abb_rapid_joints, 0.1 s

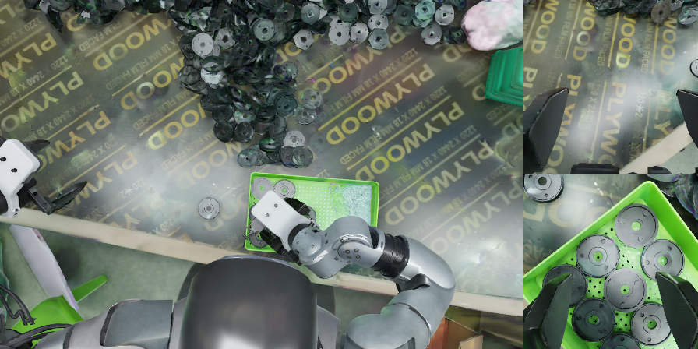R joints -41 -38 46 -39 96 70 -56, 160 -19 67, 30 40 -86, 81 -59 0, 58. L joints 37 73 61 -8 -42 33 -71, 197 319 199, 55 -45 -70, -64 -77 0, 81. Camera 147 18 878, 10 0 -99, 11 -99 2
T_ROB_R: MoveAbsJ [-41.4,-37.6,46.4,-39.4,95.7,69.9,-55.7], vmax, fine, tool0;
T_ROB_R: g_MoveTo 58.2;
T_ROB_L: MoveAbsJ [36.5,72.8,61.5,-8.3,-41.8,33.3,-70.9], vmax, fine, tool0;
T_ROB_L: g_MoveTo 81.1;

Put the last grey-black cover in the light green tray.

T_ROB_R: MoveAbsJ [-44.4,-33.0,49.3,-35.7,97.1,70.5,-58.2], vmax, fine, tool0;
T_ROB_R: g_MoveTo 58.7;
T_ROB_L: g_MoveTo 81.8;
